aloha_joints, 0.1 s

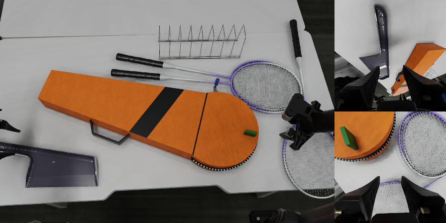R joints -30 98 -51 28 48 -108, 287 -399 74, 21 28 -94, 81 -59 0, 52. L joints 42 100 -58 -26 63 -24, 267 410 114, 16 -38 -91, 95 -19 25, 58. Camera -1 6 908, 39 -4 -92, -5 -100 2
[0.740, 1.742, -1.006, -0.450, 1.105, -0.423, 0.58, -0.530, 1.707, -0.883, 0.484, 0.840, -1.876, 0.52]

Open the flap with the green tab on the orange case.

[0.740, 1.742, -1.006, -0.450, 1.105, -0.423, 0.58, -0.494, 1.683, -0.873, 0.451, 0.913, -1.961, 0.53]
